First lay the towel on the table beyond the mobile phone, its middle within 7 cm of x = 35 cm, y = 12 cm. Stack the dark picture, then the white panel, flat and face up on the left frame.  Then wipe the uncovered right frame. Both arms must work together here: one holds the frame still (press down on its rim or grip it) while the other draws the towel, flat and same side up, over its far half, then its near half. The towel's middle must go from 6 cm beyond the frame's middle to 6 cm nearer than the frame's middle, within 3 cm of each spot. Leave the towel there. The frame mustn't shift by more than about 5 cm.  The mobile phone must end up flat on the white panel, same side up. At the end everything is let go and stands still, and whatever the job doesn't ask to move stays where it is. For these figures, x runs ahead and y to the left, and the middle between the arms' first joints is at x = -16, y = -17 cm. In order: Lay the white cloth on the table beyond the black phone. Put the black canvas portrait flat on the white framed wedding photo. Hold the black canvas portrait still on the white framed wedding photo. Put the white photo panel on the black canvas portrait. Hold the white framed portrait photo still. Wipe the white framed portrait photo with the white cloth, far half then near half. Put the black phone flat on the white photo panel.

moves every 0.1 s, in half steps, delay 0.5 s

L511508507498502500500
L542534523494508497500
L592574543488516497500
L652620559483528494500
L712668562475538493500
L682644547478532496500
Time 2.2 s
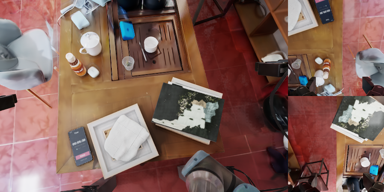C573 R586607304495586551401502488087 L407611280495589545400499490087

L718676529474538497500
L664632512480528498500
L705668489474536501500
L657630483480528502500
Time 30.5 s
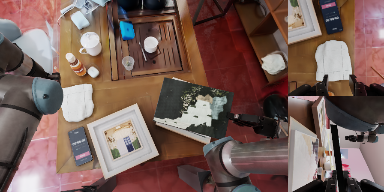C573 R585676283404503528496400497016 L413659304500600500401500487043

R468492587499420494490
R446492601499414492490
R423494610501408492490
R394496617501404492490
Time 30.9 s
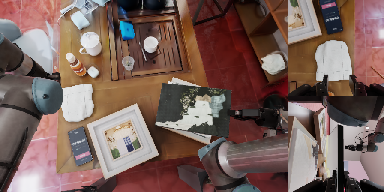C573 R585675286401504510496400497015 L413659304500600500401500487043

R362498619503400490490
R330500616503398490490
R299504604503396490490
R269506587505396491490
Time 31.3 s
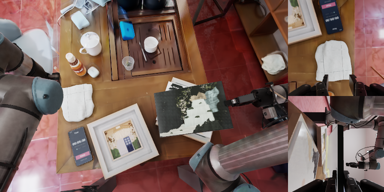C573 R583674294402507483494400496015 L413659304500600500401500487043

R314506558503420492490
R296508539503420494490
R281510517505420494490
R253512496505414492490
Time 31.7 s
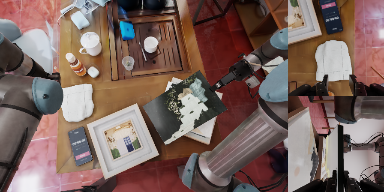C573 R568673310420511441492401491015 L413659304500600500401500487043

R300510489505432494490
R290512468505430494490
R285514447507430495490
R271516426507426495490
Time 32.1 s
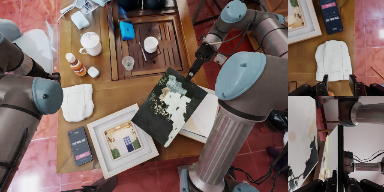C573 R546674319445515418493401487015 L413659304500600500401500487043

R267516405507424495490
R277518390506426497490
R298518381506432497490
R324516382506440497490
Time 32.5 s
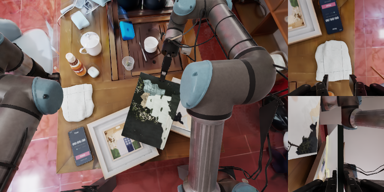C573 R517675318477518404495402482015 L413659304500600500401500487043

R356514389506450499490
R388512407504460498490
R422510429502472498490
R451506454500482498490
